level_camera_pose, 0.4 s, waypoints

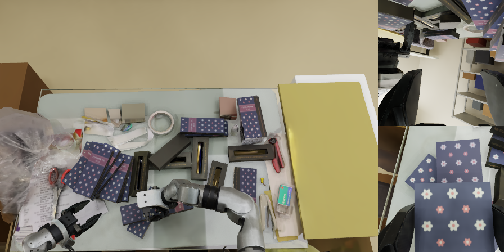R -119 1016 137, -57 79 -21, -21 10 97, 61. L -273 933 125, 62 50 61, -75 13 65, 50. Camera 1117, 1 92 38, 100 -1 0
R470754284443579479479510597061 L432733281562550561425513565050

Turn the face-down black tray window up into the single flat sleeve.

R469756286447584486478503598056 L426733280556553563423506564050
